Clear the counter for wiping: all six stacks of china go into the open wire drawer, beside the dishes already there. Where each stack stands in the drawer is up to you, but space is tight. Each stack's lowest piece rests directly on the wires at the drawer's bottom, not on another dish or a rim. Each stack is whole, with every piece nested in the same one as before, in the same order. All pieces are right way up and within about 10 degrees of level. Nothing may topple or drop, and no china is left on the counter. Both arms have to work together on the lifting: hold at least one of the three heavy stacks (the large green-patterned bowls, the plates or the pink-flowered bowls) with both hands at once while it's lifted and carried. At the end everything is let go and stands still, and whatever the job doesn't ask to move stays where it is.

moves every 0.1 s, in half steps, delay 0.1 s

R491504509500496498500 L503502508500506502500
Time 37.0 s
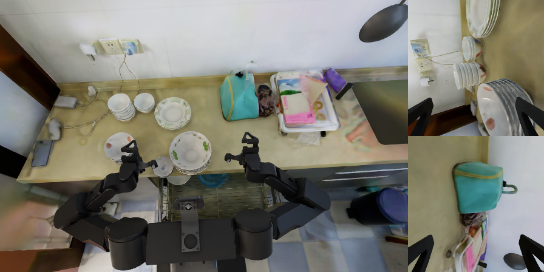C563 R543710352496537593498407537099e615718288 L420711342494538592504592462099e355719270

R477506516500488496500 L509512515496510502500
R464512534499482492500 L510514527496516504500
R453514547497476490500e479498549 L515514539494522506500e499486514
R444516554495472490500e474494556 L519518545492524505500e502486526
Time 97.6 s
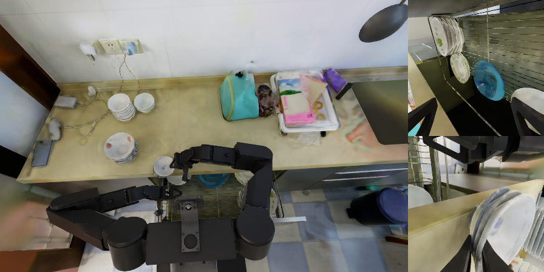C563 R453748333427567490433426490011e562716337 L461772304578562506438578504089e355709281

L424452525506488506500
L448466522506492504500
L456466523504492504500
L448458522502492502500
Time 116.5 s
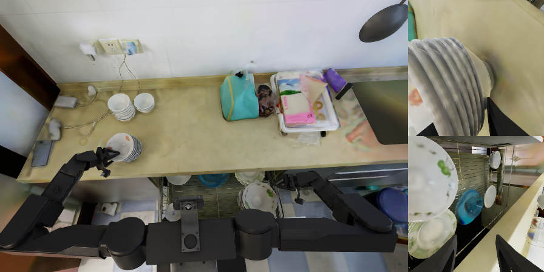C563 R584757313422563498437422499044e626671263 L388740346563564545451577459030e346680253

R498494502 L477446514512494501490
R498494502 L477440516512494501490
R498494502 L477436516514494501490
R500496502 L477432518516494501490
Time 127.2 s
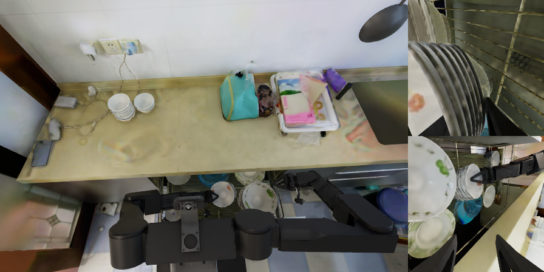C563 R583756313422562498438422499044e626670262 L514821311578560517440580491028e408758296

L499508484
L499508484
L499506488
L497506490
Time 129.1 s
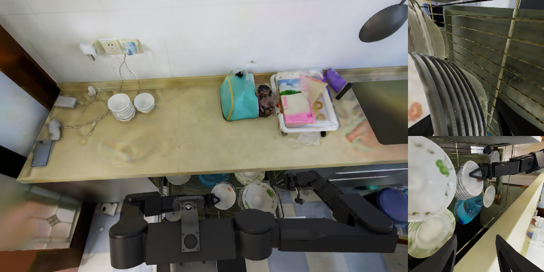C563 R583756313422562498438422499044e626670262 L515823305578562512439579490059e409759295

L500488526504498498514
L499492520504498500506
L499492516
L499494516
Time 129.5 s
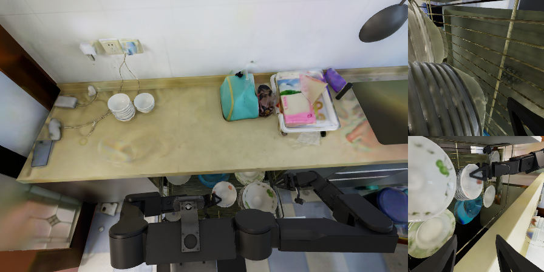C563 R583756313422562498438422499044e626670262 L515823305578562512439579490080e409759295

L499496514
L485486507
L472478500
L454462495500500496500
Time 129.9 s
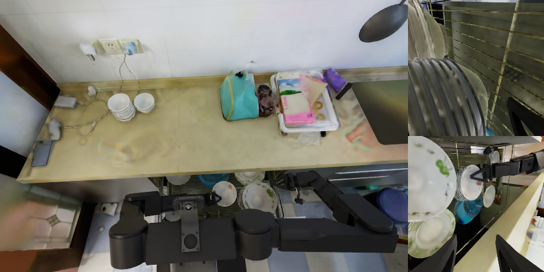C563 R583756313422562498438422499044e626670262 L514822306578562513439579490080e407758295

L440458498498498496500
L432446501495494492500
L435434505495492486500
L427420507493490483500
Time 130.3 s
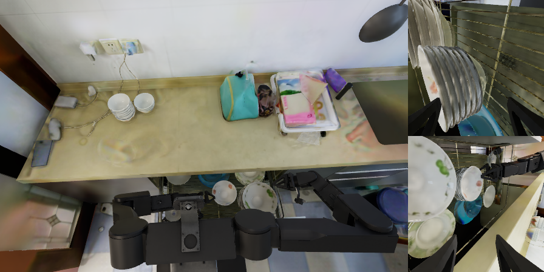C563 R583756313422562498438422499044e626670262 L504813306580558514443581487080e395753293

L421412504489488483500
L419400504489486481500
L423394505489484481500
L426392503487484483500
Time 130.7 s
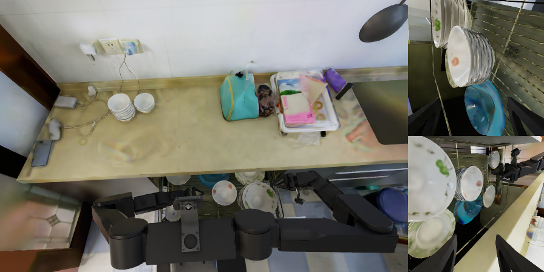C563 R583756313422562498438422499044e626670262 L488797308585550518455585474080e378743287

L430392501485484483500
L431392507485482483500
L433390511485480483500
L432392521485478485500
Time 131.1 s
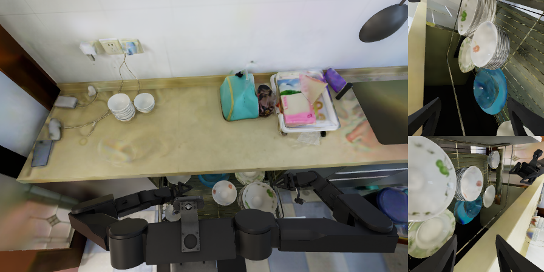C563 R583756313422562498438422499044e626670262 L475777309587542524470585457080e363729279

L434394527483476485500
L437402540483476485500
L438412548483474485500
L440424558483472487500
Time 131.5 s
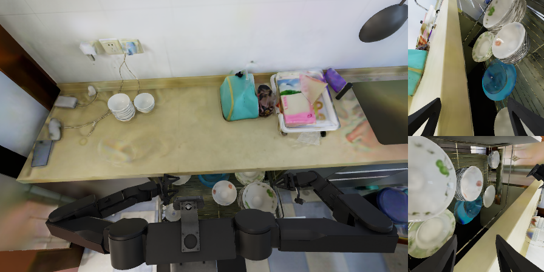C563 R583756313422562498438422499044e626670262 L462758316587536533490579439080e354714271

L440434562483472487500
L446448560487476489520
L450462559489478491520
L458478549490482495512
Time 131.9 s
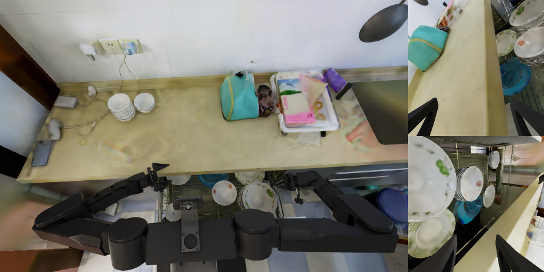C563 R583756313422562498438422499045e626670262 L453745327585531543511570429092e350705268

L454482551490480495500
L450480557487476491500
L454486549492480495500
L454490551492480495500
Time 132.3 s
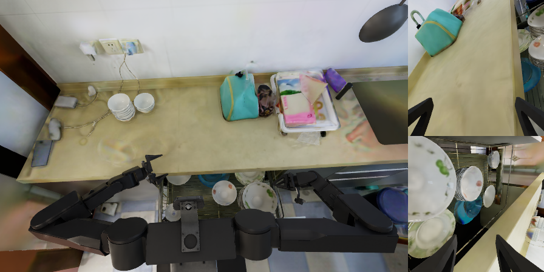C563 R583756313422562498438422499045e626670262 L446740336581529551524562426098e349702267

L450490553487478489500
L448488554492478493500
L442492558492476493500
L440494556489476489500
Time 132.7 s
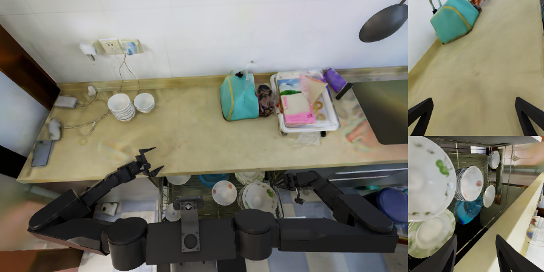C563 R583756313422562498438422499045e626670262 L440737345576527559539554425098e349700266

L440498556491476491500
L436500554493476491500
L434502554491476489500
L434502552491476491500
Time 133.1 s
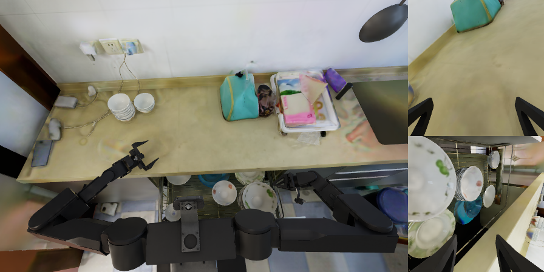C563 R583756313422562498438422499045e626670262 L430737354569526567554543428098e349700266

L432502551493476489500
L432504549493476487500
L433510547493476489500
L433512545493476489500e502516498
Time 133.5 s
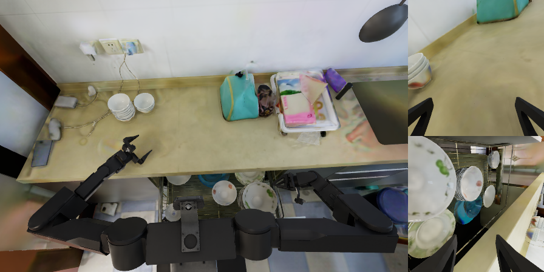C563 R583756313422562498438422499045e626670262 L418737364560525576568534435098e349700266

L434512548495476488500e504520500
L437518544493476485500
L435530538489476485500
L431528539491474485500
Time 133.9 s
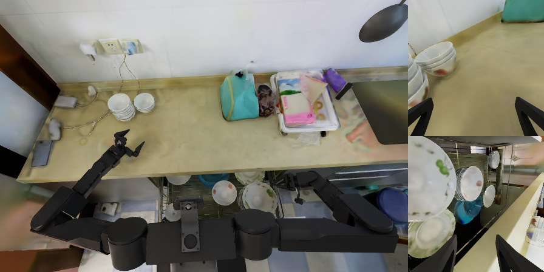C563 R583756313422562498438422499045e626670262 L407736373550521584580525446098e349702267

L433526537493476487500
L435526538493476487500
L435526538493474485500
L439522536495476488500
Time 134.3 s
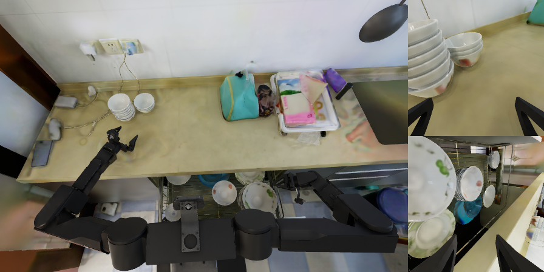C563 R583756313422562498438422499045e626670262 L396737380540520590589515457098e350704268

L463520519496486494500
L467518516496488494500
L469514518497488492500
L467514520497486492500
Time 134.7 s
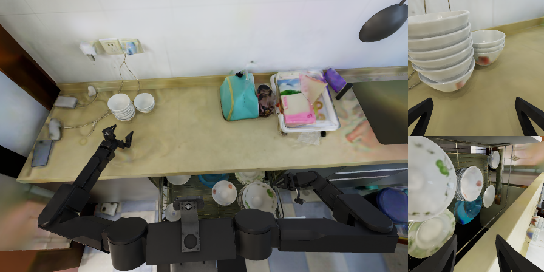C563 R583756313422562498438422499045e626670262 L387739386530519594594508468098e351706270

L471512518496488494500
L477512512498492496500
L483512507498494498500
L485508507498494496500
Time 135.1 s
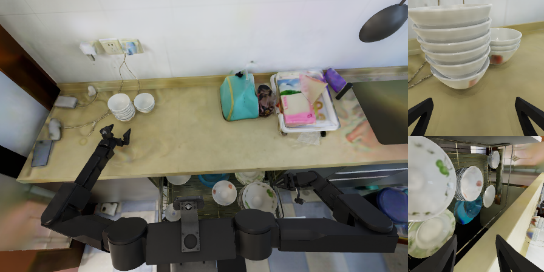C563 R583756313422562498438422499045e626670262 L383741389525519595597504474098e352708272

L487506509498494496500
L485506511498494496500
L485504511500494496500
L483500511500494498500
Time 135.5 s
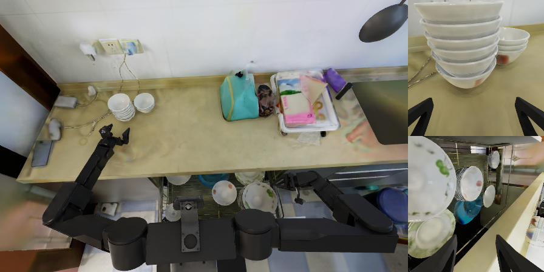C563 R583756313422562498438422499045e626670262 L381742390522519596597501477098e352709272

L489500507
L494500504
L496500502
L496502502
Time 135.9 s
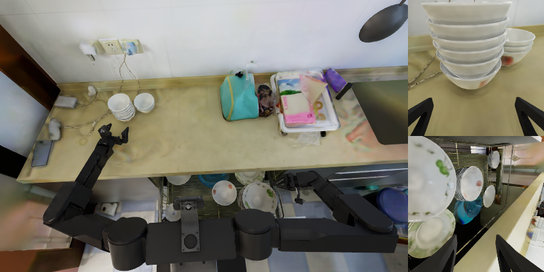C563 R583756313422562498438422499045e626670262 L379742391521519596598501479098e352709273

L496502502
L496502502
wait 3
L499506510498500500500
L499512520494500500500
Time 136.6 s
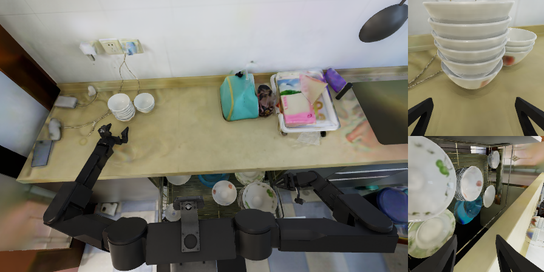C563 R583756313422562498438422499045e626670262 L379742391520519596598501479098e353710273

L500516530492500501500
L502522534492500503500
L503526538492500503500
L505532538490500503500
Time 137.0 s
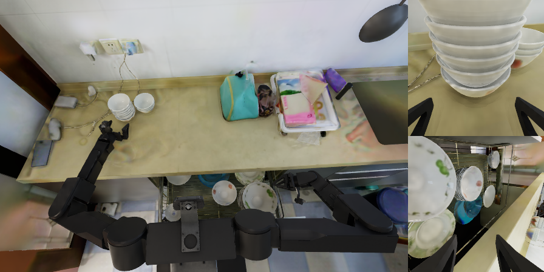C563 R583756313422562498438422499045e626670262 L379743398520523595598499480098e355711278

L507528541494500504500
L505522538
L502520524
L501520518
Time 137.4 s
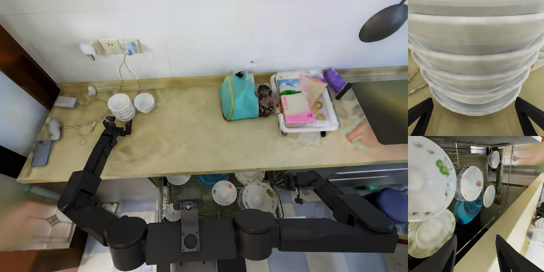C563 R583756313422562498438422499045e626670262 L381746405520525595598499480098e359714286

L501516518500500502500
L505514520
L507514517502500500500
L501512508
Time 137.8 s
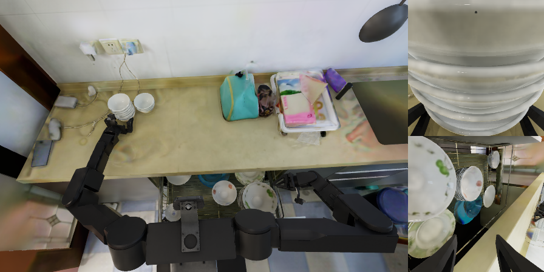C563 R583756313422562498438422499045e626670262 L381747409519524595598499480099e361715290

L501514508502500502500
L503510510504502502500
L503510512504500500500
L499510510504500502500
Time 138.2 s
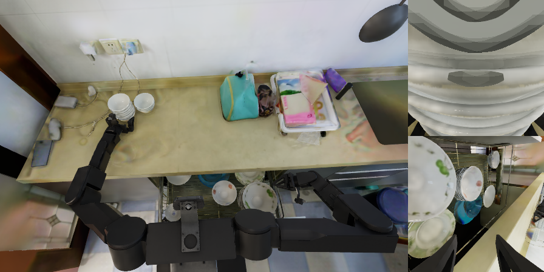C563 R583756313422562498438422499045e626670262 L382748411520522596598499480099e363716292

L499510508504500502500
L498508504
L498508500
L498506498
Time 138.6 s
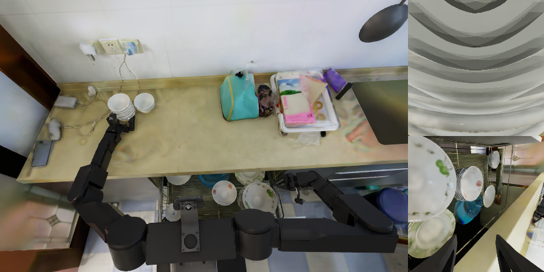C563 R583756313422562498438422499045e626670262 L382748413520518596598498480099e364717293

L498506498
L498506498
L498506498
L498504498
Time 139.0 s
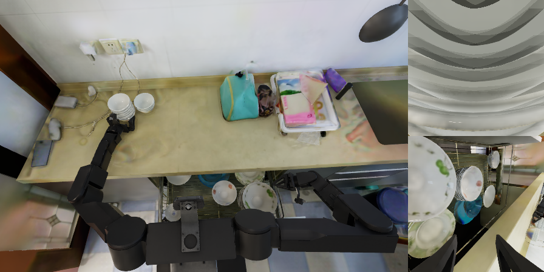C563 R583756313422562498438422499045e626670262 L382749413520519596598499480099e364717293

hold
hold
hold
L500500500500500500460
L500500500500500500460
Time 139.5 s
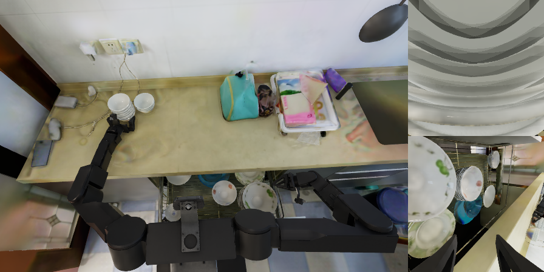C563 R583756313422562498438422499045e626670262 L382749413520519596598499480096e364717293

L500500500500500500460
L500500500500500500460
L500500500500500500460
L500498500502500500490
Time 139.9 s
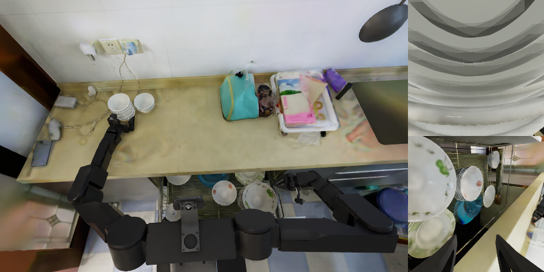C563 R583756313422562498438422499045e626670262 L382749413520519596598499480092e364717293

L500496500
L498494500506500498490
L498490500508500499490
L498490498508500499490
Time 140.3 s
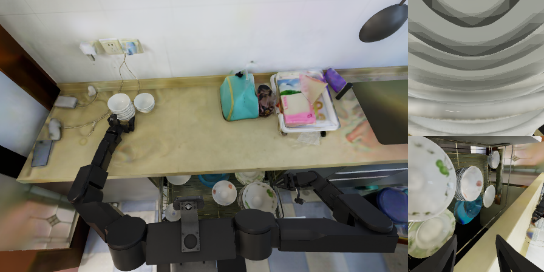C563 R583756313422562498438422499045e626670262 L382749413520517596598500480092e364717293

L498486498510500497490
L498480500512500495490
L496476500514500495490
L494468500512500495490
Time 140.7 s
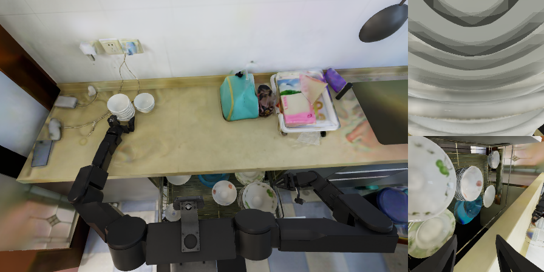C563 R583756313422562498438422499045e626670262 L382749413520513597598500479092e364718293

L492460499512498497490
L488452499510498497490
L490444499510500497490
L488438499510500497490
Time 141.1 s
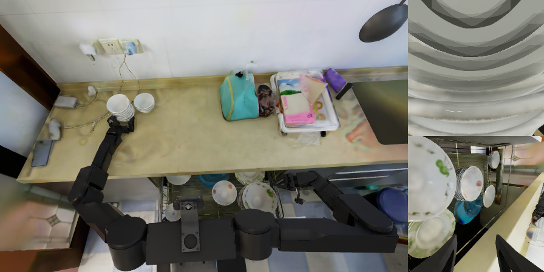C563 R583756313422562498438422499045e626670262 L382749412520512597598500480092e364718293

L488432501512498497490
L494432504512500497490
L498432506514500495490
L501430508516500495490
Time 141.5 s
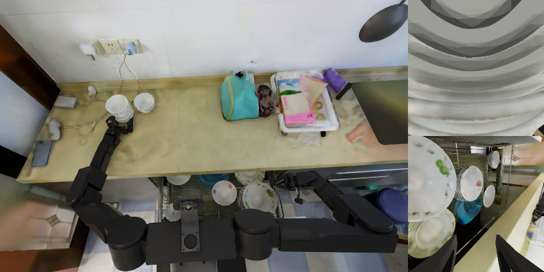C563 R583756313422562498438422499045e626670262 L380749411519514597598501480092e363717292

L501430508516502495490
L501430508516502495490
L499430508516500495490
L497438508512500495490
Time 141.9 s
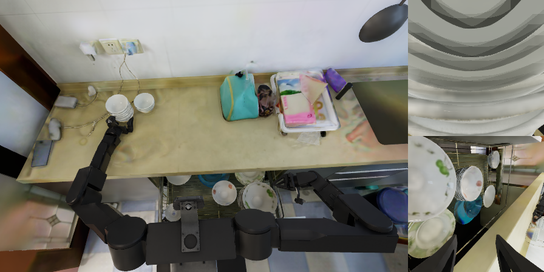C563 R583756313422562498438422499045e626670262 L381747411520512597598501480092e363717291

L497456508508500497490
L500474506
L502484504
L504492502
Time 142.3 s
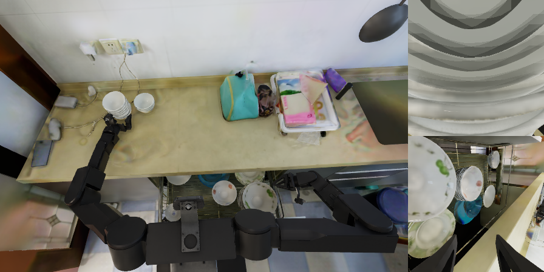C563 R583756313422562498438422499045e626670262 L380741412520508598598500480092e362716291

L502494502
L500494502
L500496502
hold
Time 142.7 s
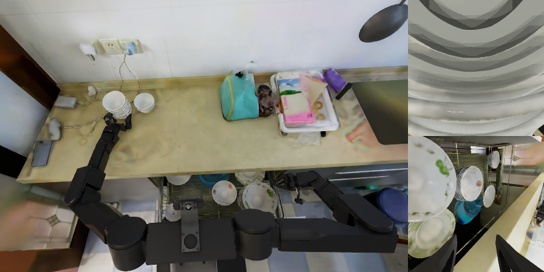C563 R583756313422562498438422499045e626670262 L381740412520507598598500480092e362716291

hold
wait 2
L509502489500504500490
L518502477500508500490
L535504454500516500490
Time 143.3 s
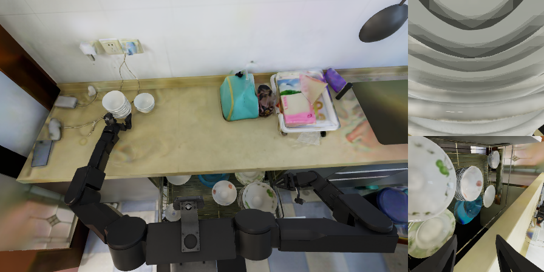C563 R583756313422562498438422499045e626670262 L381739412521507598598500479092e362716290

L547514435498520500490
L536524448496516502490
L540524449496514502490
L544516445498516500490
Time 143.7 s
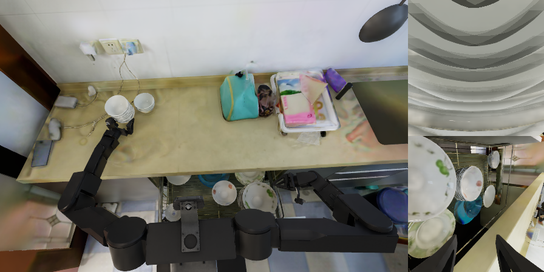C563 R583756313422562498438422499045e626670262 L388738403531506595595500469092e358714284

L553516428496522502490
L538522449494514502490
L540520451496514500490
L546520443494516500490
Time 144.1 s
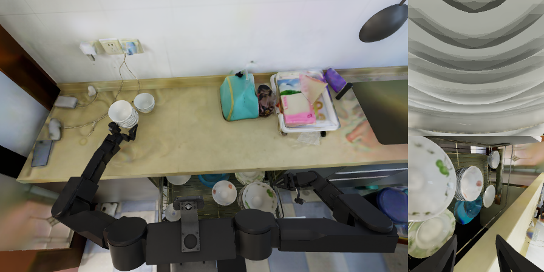C563 R583756313422562498438422499045e626670262 L395736394541505591591501459092e355712279

L551522429494518502490
L540524445494514502490
L546524447494516500490
L550524439494516500490
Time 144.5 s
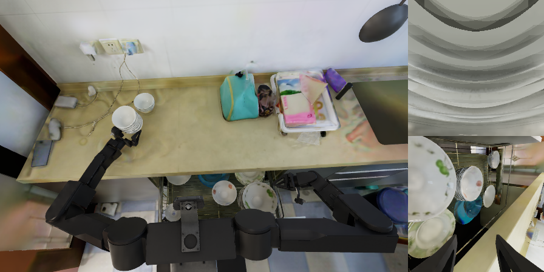C563 R583756313422562498438422499045e626670262 L402735386548505587587502452092e353711274

L553526428494518502490e490500465
L544530443492514501490e494506474
L544524447494514500490
L544512443496514500490
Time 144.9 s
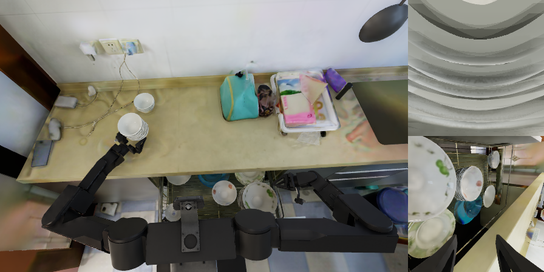C563 R583756313422562498438422499045e626670262 L412735376558506581582501442092e352710270

L549510431496518500490
L542516445496514500490
L542520447496514500490
L544524439494514502490
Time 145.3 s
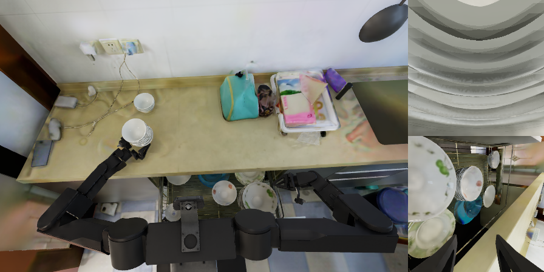C563 R583756313422562498438422499045e626670262 L419733367565504576576502435092e350708266

L551526427492518501490
L546528441492514499490
L546532441492514499490
L549534433492516499490
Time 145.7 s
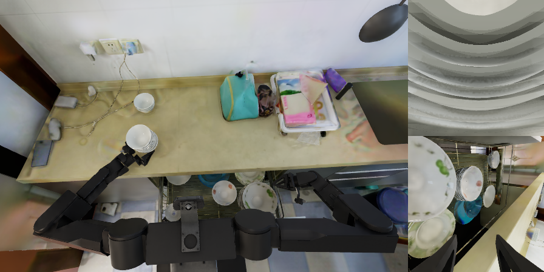C563 R583756313422562498438422499045e626670262 L427732358571504570570503428092e349706264

L556536422490520501490
L545534437490514499490
L545534437492514499490
L547540431492516499490
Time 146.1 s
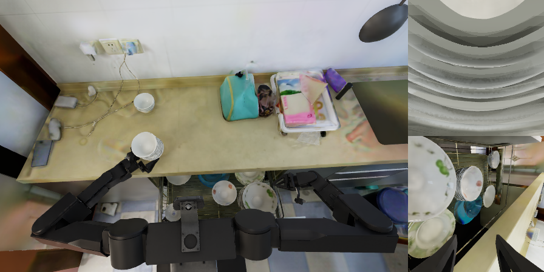C563 R583756313422562498438422499045e626670262 L434732348578504563563503422092e349705263

L556544420490520499490
L545540435488516499490
L545536435488516497490
L547540431490516499490
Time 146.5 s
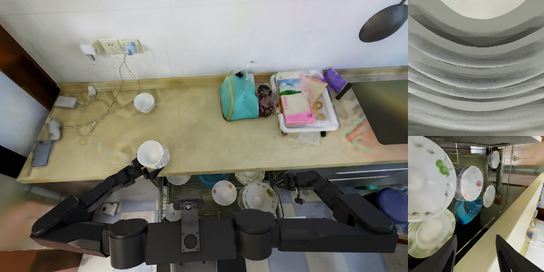C563 R583756313422562498438422499045e626670262 L441734339583505555555504417092e349706262

L556548418490520499490
L547542429488516497490
L547538431488516495490e507532492
L553542430490518497490e510540495
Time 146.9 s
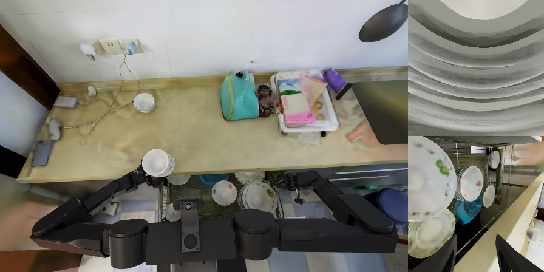C563 R583756313422562498438422499045e626670262 L447737330588506548547505412092e349707261

L564546418488522495490
L553534434490516495490
L551538433490516495490
L553550426488520495490
